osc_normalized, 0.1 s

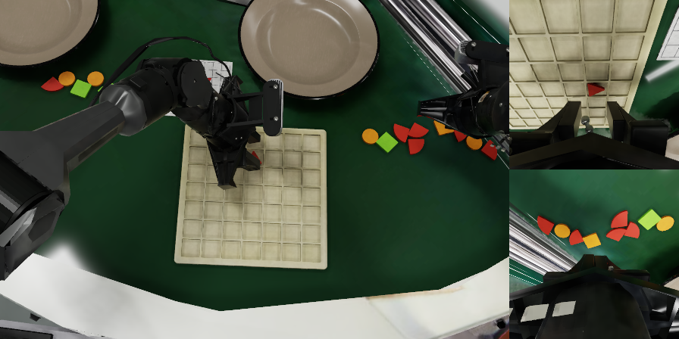R 424 -292 86, 37 1 -93, -1 100 0, 0. L 348 6 45, 5 -47 -88, 100 8 1, 28. Camera -7 -1 865, 37 0 -93, 12 -99 5

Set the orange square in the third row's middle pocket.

[0.017, 0.001, 0.002, -0.020, 0.037, 0.050, 0.68, -0.003, 0.011, 0.006, -0.005, 0.046, 0.087, 0.34]
